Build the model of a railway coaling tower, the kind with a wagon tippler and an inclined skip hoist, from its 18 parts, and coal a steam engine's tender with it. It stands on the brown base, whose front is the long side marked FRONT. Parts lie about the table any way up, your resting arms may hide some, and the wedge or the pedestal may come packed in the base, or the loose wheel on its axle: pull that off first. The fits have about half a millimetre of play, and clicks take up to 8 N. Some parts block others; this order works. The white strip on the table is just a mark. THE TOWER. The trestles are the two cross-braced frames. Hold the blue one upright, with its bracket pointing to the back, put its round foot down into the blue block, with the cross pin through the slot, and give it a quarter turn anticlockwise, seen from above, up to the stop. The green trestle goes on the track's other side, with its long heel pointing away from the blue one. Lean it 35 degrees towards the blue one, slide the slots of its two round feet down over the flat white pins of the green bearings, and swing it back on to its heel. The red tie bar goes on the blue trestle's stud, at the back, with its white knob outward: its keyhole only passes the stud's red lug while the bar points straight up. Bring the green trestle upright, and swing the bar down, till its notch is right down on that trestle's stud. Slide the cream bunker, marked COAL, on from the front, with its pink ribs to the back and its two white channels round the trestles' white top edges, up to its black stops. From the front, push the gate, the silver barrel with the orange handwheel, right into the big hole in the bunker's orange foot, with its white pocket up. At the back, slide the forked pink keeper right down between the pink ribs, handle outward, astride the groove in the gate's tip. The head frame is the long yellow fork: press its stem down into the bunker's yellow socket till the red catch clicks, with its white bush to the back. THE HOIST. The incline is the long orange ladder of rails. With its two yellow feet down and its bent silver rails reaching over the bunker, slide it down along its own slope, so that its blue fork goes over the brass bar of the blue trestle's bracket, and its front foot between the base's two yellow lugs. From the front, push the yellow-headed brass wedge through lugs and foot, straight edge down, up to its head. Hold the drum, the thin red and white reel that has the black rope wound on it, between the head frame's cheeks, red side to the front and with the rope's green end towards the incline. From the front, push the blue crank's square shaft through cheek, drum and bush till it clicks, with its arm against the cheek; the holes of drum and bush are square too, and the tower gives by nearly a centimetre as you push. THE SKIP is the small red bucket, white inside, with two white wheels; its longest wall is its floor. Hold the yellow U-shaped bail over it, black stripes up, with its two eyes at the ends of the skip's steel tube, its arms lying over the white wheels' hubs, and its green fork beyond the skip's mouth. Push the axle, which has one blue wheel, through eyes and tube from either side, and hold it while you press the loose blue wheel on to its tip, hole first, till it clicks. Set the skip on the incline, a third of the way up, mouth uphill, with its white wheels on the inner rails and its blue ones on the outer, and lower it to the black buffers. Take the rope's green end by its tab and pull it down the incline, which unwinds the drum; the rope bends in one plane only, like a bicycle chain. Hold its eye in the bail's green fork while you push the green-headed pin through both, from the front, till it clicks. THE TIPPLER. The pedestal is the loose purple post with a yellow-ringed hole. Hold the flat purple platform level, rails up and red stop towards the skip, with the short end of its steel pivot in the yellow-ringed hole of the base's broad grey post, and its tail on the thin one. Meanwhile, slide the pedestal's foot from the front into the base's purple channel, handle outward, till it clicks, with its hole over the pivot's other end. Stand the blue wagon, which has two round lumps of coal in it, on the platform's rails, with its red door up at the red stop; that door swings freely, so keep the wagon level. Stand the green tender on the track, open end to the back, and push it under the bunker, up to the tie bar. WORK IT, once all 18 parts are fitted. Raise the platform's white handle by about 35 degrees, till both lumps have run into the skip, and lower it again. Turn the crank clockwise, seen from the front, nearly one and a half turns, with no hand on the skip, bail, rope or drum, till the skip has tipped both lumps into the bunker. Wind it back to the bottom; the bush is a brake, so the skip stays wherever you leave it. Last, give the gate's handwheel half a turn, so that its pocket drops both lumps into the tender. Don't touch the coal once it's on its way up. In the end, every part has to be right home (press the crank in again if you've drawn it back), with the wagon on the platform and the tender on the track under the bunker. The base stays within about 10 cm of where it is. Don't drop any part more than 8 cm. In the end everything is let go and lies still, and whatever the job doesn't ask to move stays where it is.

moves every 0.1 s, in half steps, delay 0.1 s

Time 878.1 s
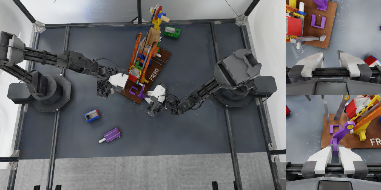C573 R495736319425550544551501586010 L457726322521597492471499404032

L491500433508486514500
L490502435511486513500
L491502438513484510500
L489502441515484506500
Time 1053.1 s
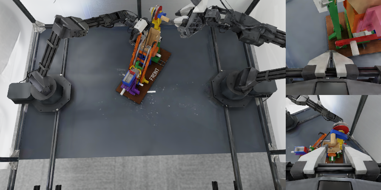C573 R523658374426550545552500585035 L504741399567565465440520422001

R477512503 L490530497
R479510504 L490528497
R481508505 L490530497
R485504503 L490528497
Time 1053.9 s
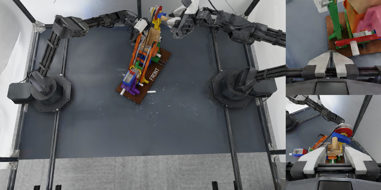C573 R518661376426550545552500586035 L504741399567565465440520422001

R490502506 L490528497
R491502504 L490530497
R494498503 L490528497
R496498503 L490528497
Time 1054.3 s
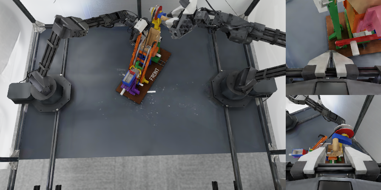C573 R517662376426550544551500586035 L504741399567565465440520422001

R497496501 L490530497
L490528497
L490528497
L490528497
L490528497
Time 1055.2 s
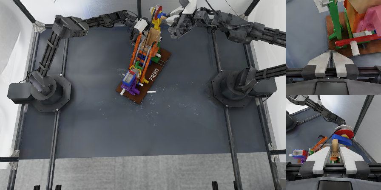C573 R516662376426550545551500586014 L504741399567565465440520422001

R500500500501500498487 L490528497
R502500501498500499487 L490528497
L490528497
L490528497
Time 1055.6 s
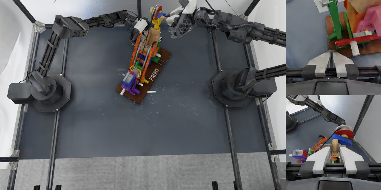C573 R516661376426550544552501586014 L504741399567565465440520422001

L490528497
L490528497
L490528497
L490528497
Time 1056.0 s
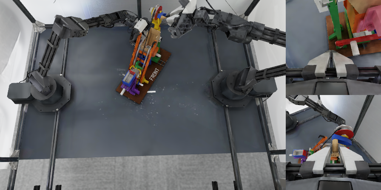C573 R516661376426550544551501586014 L504741399567565465440520422001

L490528497
L490528497
L490528497
R503498504 L490528497
R504496509 L490528497
R503492511 L490528497
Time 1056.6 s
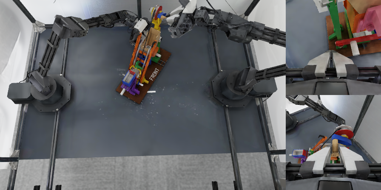C573 R517661377426550544551500586014 L504741399567565465440520422001

R507490513 L491528495
R507490513 L490528497
R509490517 L490528497
R511488518 L490528497
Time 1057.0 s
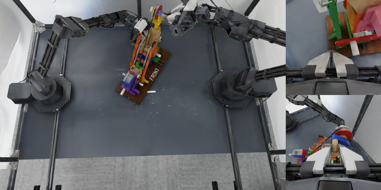C573 R517660378426551543551500586014 L504741399567565465440520422001

R513490518 L490528497
R512490523 L490528497
R516490525 L490528497
R517492528 L490528497
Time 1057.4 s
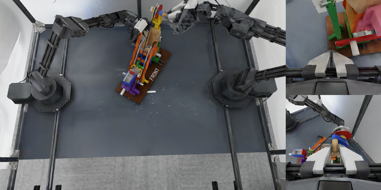C573 R518660379425551542550501587014 L504741399567565465440520422001

R518494529502506501490 L490528497
R520498530502506501490 L490528497
R521500532502506501490 L490528497
R522504535502508501490 L490528497
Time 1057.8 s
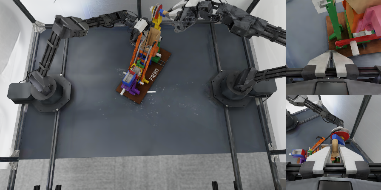C573 R519659381424550541549502587014 L504741399567565465440520422001

R522508535502508501490 L490528497
R523514536503508499490 L490528497
R523518536501508498490 L490528497
R523522536499508497490 L490528497
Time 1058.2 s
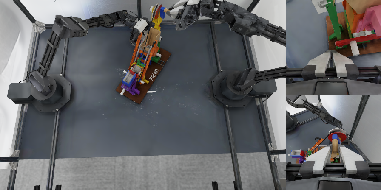C573 R520658383423549542549501587014 L504741399567565465440520422001

R521526532499508497490 L490528497
R518534526497506496490 L490528497
R513534521497504496490 L490528497
R512534516 L490528497
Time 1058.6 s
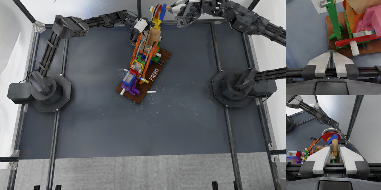C573 R522659387424548544550500586014 L504741399567565465440520422001

R509538512496504495490 L490528497
R509542509496504495490 L490528497
R507542508496502495490 L491528495
R506544506496502495490 L490528497
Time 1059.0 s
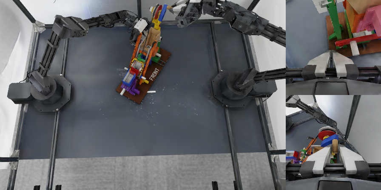C573 R523661388424548545551500586014 L504741399567565465440520422001

R505542503495502497490 L490528497
R503542499 L490528497
R501542498496502495490 L490528497
R500540496 L490528497
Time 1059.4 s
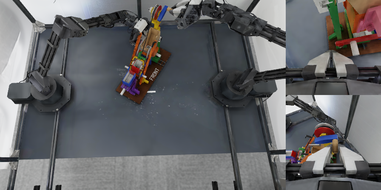C573 R523665389425548546552499586014 L504741399567565465440520422001

R498540492495500497490 L491528495
R497538489495500497490 L490528497
R496538486495500497490 L490528497
R494538485495498497490 L490528497
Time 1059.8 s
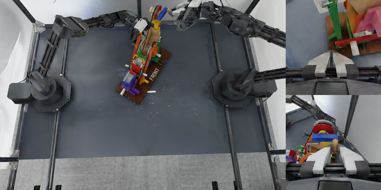C573 R523667389425548546552499585014 L504741399567565465440520422001

R492536482495498497490 L490528497
R491536479495498497490 L490528497
R490534476496498495490 L490528497
R489534475496498495490 L490528497
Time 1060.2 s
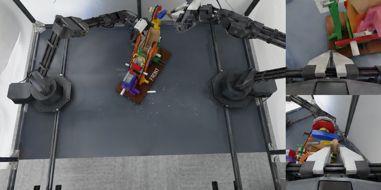C573 R523670388426548547553499585014 L504741399567565465440520422001

R487530474495498497490 L490528497
R486530472495496497490 L490528497
R485526469497496498490 L490528497
R484524468497496498490 L491528495
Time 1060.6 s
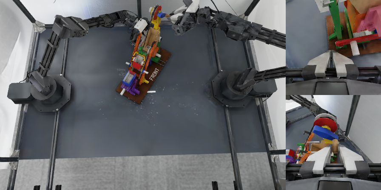C573 R522672387426548547554500584014 L504741399567565465440520422001

R485522466497494498490 L490528497
R483518465497494496490 L490528497
R483518465497494498490 L490528497
R481516464497494498490 L490528497
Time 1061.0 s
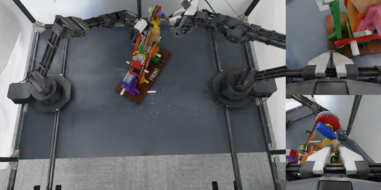C573 R521673385427549548554499584014 L504741399567565465440520422001

R481510464497494498490 L490528497
R480506461498494499490 L490528497
R480504461498494499490 L490528497
R479502463498492499490 L490528497
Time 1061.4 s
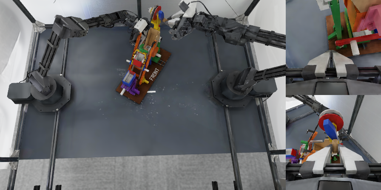C573 R520673383428550548555499584014 L504741399567565465440520422001

R479496463498492499490 L490528497
R481492464497494501490 L491528495
R480484466499494502490 L490528497
R480484466499494502490 L490528497
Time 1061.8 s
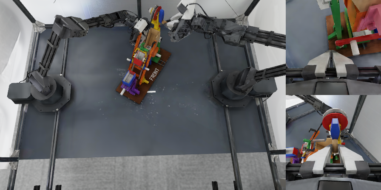C573 R519673380429552547555499584014 L504741399567565465440520422001

R481476469500494504490 L490528497
R482472471500494504490 L490528497
R484468475502494505490 L490528497
R485464478501494507490 L490528497
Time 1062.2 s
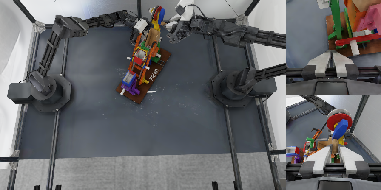C573 R517673378429553546554498584014 L504741399567565465440520422001

R487462482501496507490 L490528497
R490460485501496507490 L490528497
R492458489503496506490 L490528497
R497460494503498506490 L490528497
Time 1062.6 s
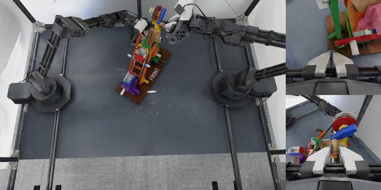C573 R516670376428553545553500585014 L504741399567565465440520422001

R497460496503498506490 L491528495
R499458497503498506490 L490528497
R501458498503498506490 L490528497
R503462499503498506490 L490528497
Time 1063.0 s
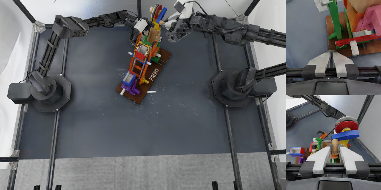C573 R515667376428553544552500585014 L504741399567565465440520422001

R505462503502500508490 L490528497
R509460509502500508490 L490528497
R511462513503500506490 L490528497
R511462513503502506490 L491528495
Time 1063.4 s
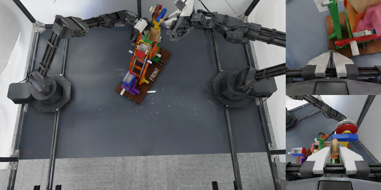C573 R516665376427553543551500586014 L504741399567565465440520422001

R513464514503502506490 L490528497
R514466517503502506490 L490528497
R516468520503504506490 L490530494
R517470523502504505490 L490528497
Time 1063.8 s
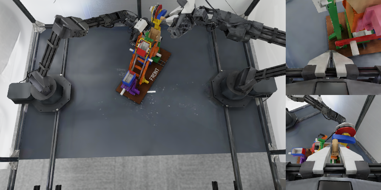C573 R516663377426553543550500586014 L504741399567565465440520422001

R518472526503504506490 L490528497
R519478527503504504490 L490528497
R520480530503506504490 L490528497
R521482532503506504490 L491528495
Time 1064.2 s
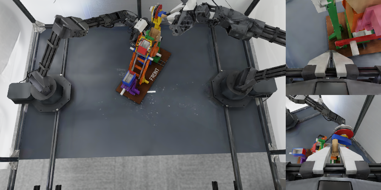C573 R517661379425552541549501587014 L504741399567565465440520422001

R522486535503506504490 L490528497
R522492538503508504490 L490528497
R525494541503510502490 L490528497
R527498542503510502490 L490528497
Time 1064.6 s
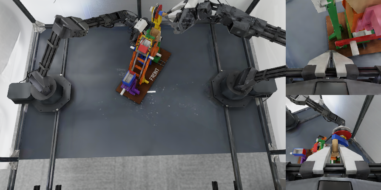C573 R518659380424551540548502588014 L504741399567565465440520422001

R526502544502510501490 L490528497
R527506545503510499490 L490528497
R526514544501510498490 L490528497
R524518543501510498490 L490528497
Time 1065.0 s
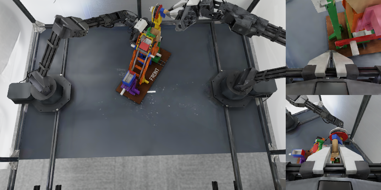C573 R519658382423549541548502588014 L504741399567565465440520422001

R524526539499510497490 L490528497
R519530531499508497490 L490528497
R513532521 L490528497
R512534516 L490528497
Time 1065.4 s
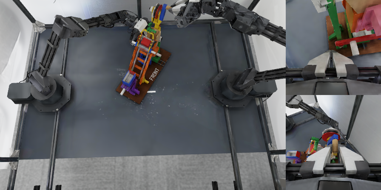C573 R522659387424548544551500586014 L504741399567565465440520422001

R511538513 L490528497
R509542512496502495490 L490530494
R507542508496502495490 L490528497
R506542506496502495490 L490528497
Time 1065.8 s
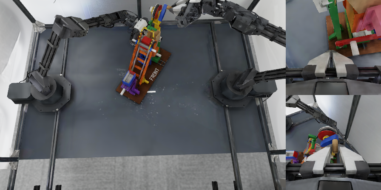C573 R523661389425548545551500586014 L504741399567565465440520422001

R503540502495502497490 L489530496
R504542500495502497490 L490528497
R503536499496500495490 L489530496
R501528498 L490528497
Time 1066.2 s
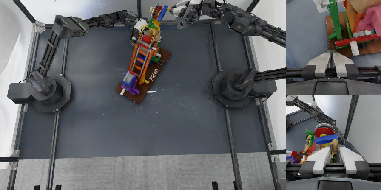C573 R523664389425548546552500586014 L504741399567565465440520422001

R502526497496500495490 L490528497
R502526497495500497490 L490528497
R502522497 L490528497
R502522497 L490528497
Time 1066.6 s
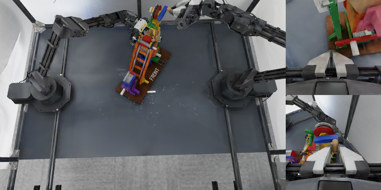C573 R523665389425548545552500586014 L504741399567565465440520422001

R501518498 L490528497
R501512498 L491528495
R501508498 L490528497
R501504498 L490528497
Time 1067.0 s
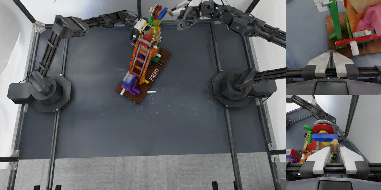C573 R523667389425549545552501586014 L504741399567565465440520422001

L490528497
L490528497
L490528497
R500494500 L490528497
R500488500 L490530494
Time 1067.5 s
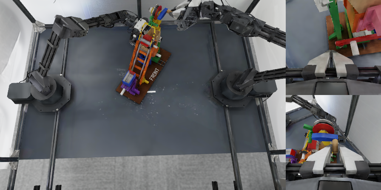C573 R524667389425550544552501586014 L504741399567565465440520422001

R498484499 L490528497
R496476500 L489530496
R495472497 L490528497
R495468497 L489530496
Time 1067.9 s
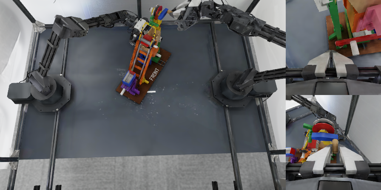C573 R524667389427552544552500586014 L504741399567565465440520422001

R493466496 L490528497
R492462493 L489530496
R488460489 L490528497
R488460489504500505490 L489530496
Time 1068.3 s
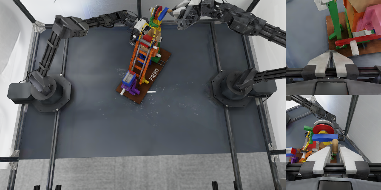C573 R524666389427553544552501585014 L504741399567565465440520422001

R487458486504500505490 L490528497
R487460486506498506490 L490528497
R486462483505496507490 L490528497
R485462482504496509490 L490528497
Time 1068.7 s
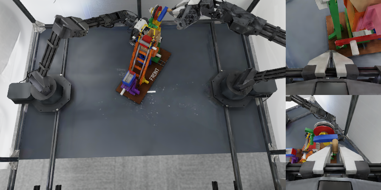C573 R523664388429553545553499585014 L504741399567565465440520422001

R482462479502496508490 L490528497
R482458474503498506490 L490528497
R481460476504496509490 L490528497
R481464473504494509490 L490528497
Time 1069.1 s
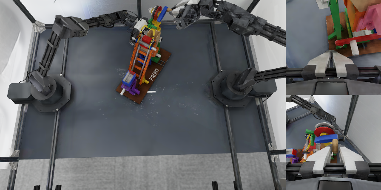C573 R523663387430554546554499584014 L504741399567565465440520422001

R476466468502494508490 L490528497
R475464463502494508490 L490528497
R472466459502492508490 L490528497
R473468462501492510490 L490528497
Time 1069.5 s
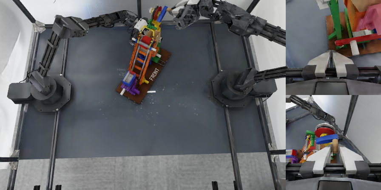C573 R523662387430553548555498583014 L504741399567565465440520422001

R471470458501490510490 L490528497
R468476455501490510490 L490528497
R466476451500490509490 L490528497
R463480447500490509490 L490528497
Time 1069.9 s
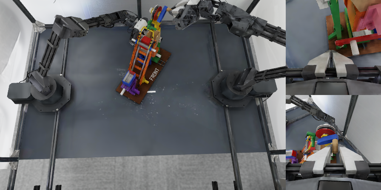C573 R523661386431552550557497582014 L504741399567565465440520422001

R462484445500488509490 L490528497
R461490444498486508490 L490528497
R459498443498486508490 L490528497
R500500500500500500490 L490528497
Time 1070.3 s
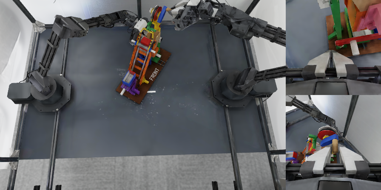C573 R522660385430550551558497582014 L504741399567565465440520422001

R500500500 L490528497
R494500494 L490528497
R491498491 L490528497
R494494494500500504490 L490528497
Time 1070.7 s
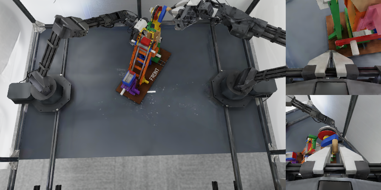C573 R522660386431551551558496582014 L504741399567565465440520422001

R497490498 L490528497
R497490498 L490530494
R495492497 L490528497
R493492496 L489530496
